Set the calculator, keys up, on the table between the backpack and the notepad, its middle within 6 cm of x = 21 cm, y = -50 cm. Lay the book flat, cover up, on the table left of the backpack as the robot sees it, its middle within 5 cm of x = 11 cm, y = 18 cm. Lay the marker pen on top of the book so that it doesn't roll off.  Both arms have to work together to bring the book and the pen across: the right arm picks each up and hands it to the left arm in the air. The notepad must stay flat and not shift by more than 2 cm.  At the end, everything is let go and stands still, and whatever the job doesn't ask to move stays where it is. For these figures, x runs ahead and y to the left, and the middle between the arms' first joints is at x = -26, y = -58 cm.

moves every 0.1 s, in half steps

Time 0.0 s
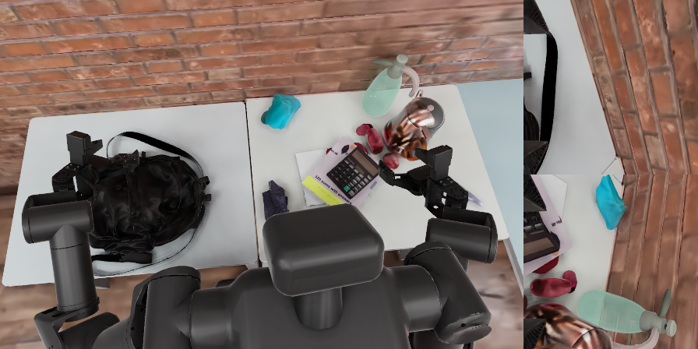C569 R595718354474556579595498532108e599709231 L398721361522558578596501472109e409693234

R487506525493494507460
R476510550489488513460
R473512559486482517460
R476522552484478520464
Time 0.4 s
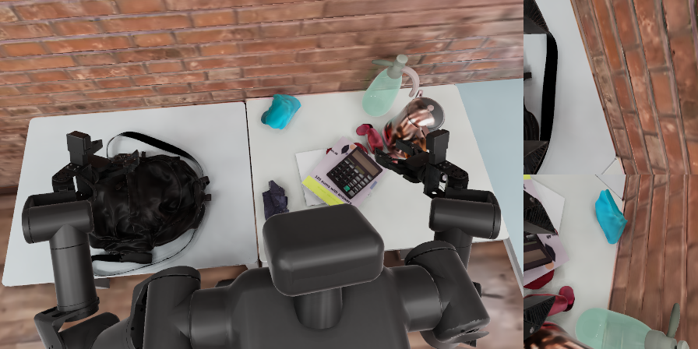C569 R590721362461559570590511542066e606710244 L398721361522558578596501472109e409693234

R491536529481478522479
R499544510479478524488
R509548489482482520500
R516542482486486517500
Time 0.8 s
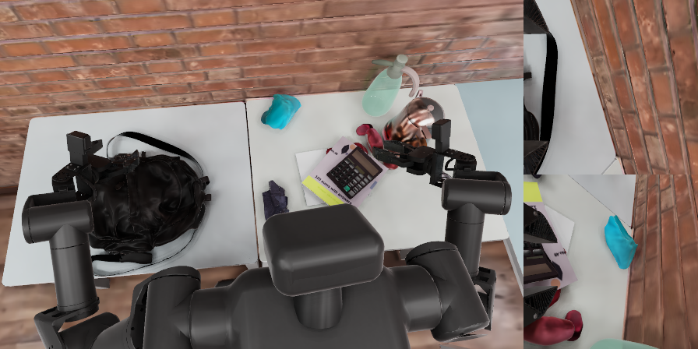C569 R589730363441559555580530552050e614706251 L398721361522558578596501472109e409693234

R515540477487488513500e535478494
R511524487491494505500e525484497
R511520487494496503500
R506518485493494507500
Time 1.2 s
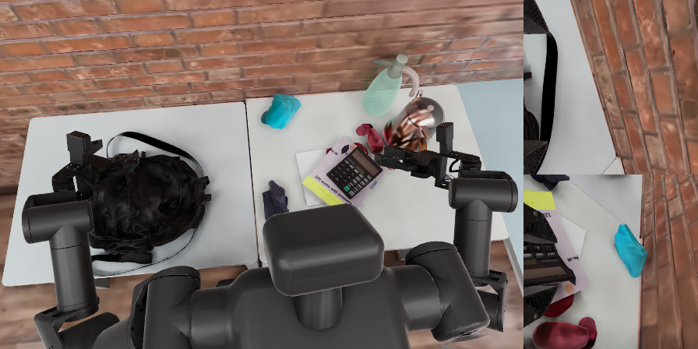C569 R591734360435559548575538555050e618704250 L398721361522558578596501472109e409693234

R506522485493494507500
R505516489496494504500
R503516488496496504500
R503514490496496504500
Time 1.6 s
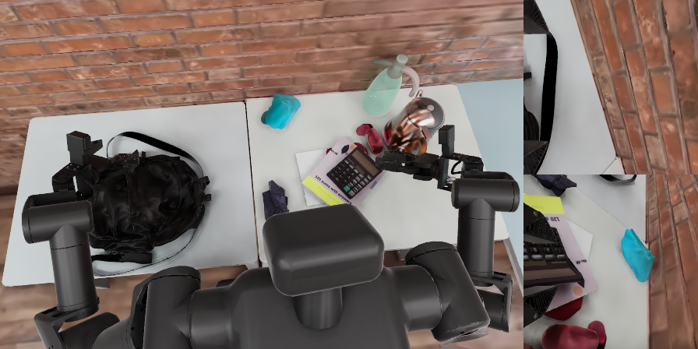C569 R592737358432558545572541556050e620703250 L398721361522558578596501472109e409693234

R503514488495496506500
R503512490495496506500
R503510492
R500504496
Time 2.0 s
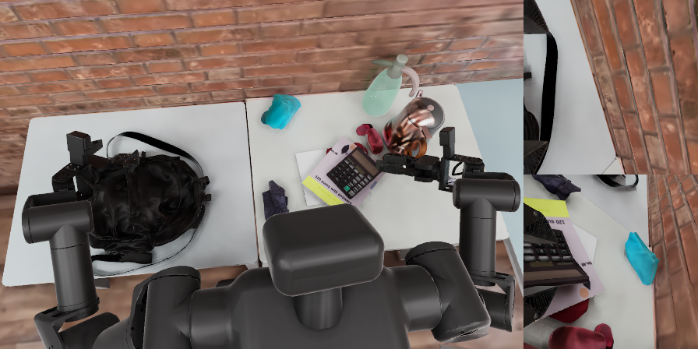C569 R593739356429557541569545556050e620702250 L398721361522558578596501472109e409693234

hold
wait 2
R496530502
R493556505498498500500
R496544502
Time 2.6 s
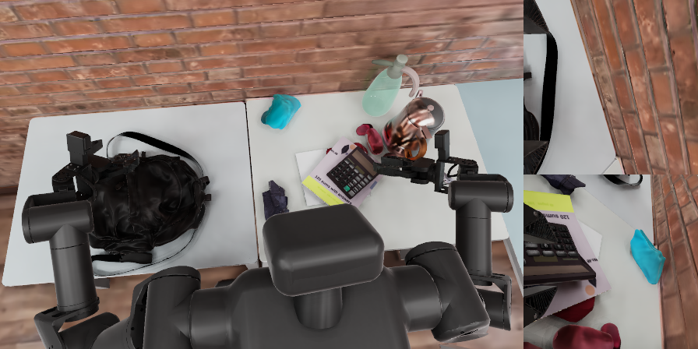C569 R592745356429557540569546557050e620703250 L398721361522558578596501472109e409693234

R489532509
R484532516
R479536512
R489520509
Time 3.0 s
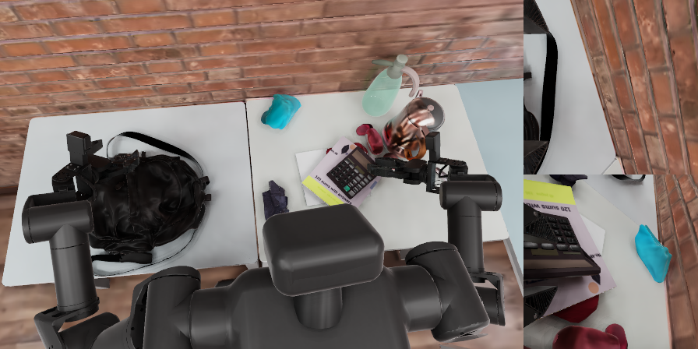C569 R589751358428557540568546557050e618704252 L398721361522558578596501472109e409693234

R489512509
R487510513
R483512510
R487510509
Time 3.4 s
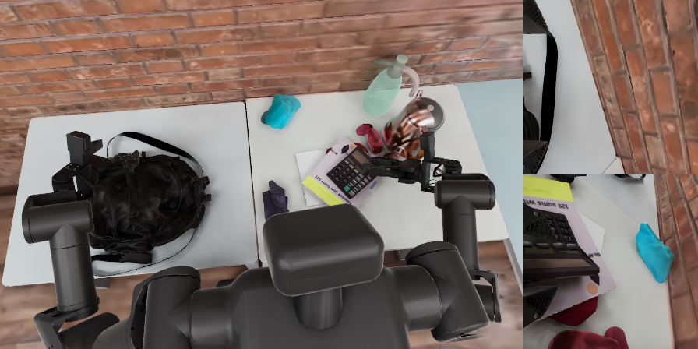C569 R586754360429557540568546557050e616705253 L398721361522558578596501472109e409693234

R489508509
R491508509
R491508509
R489508509
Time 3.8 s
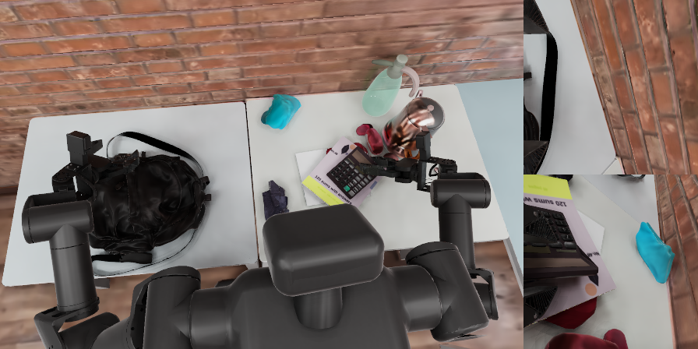C569 R585755361429557540568546557050e615706254 L398721361522558578596501472109e409693234

R493504505
R498502504
hold
hold
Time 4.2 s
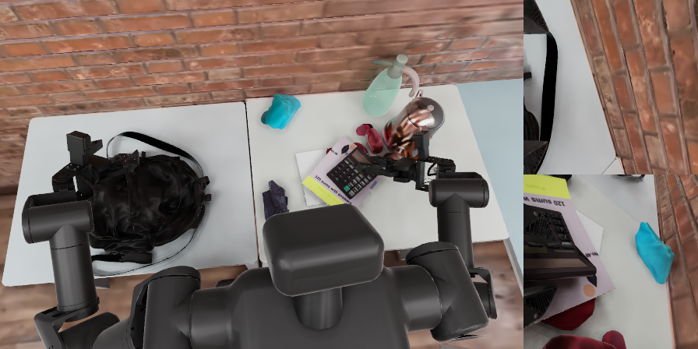C569 R584756361428557540568546557050e615706254 L398721361522558578596501472109e409693234

R500502500502500500460
R500502500502500500460
R500502500500500500460
R504504500498500498475
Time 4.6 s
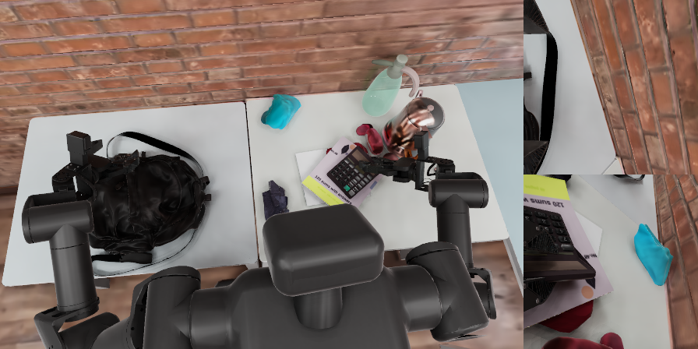C569 R583755362428557540568546557026e615706254 L398721361522558578596501472109e409693234

R504504500498500498475
R504504500500500498475
R498468500
R492432499
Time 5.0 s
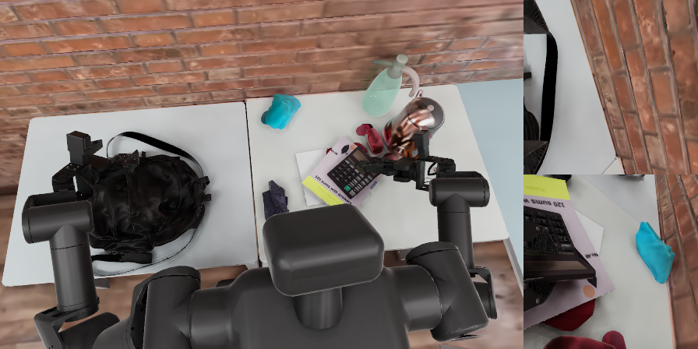C569 R584753361429558540569546556026e615706255 L398721361522558578596501472109e409693234

R470408501
R454410501
R464440502
R483472504
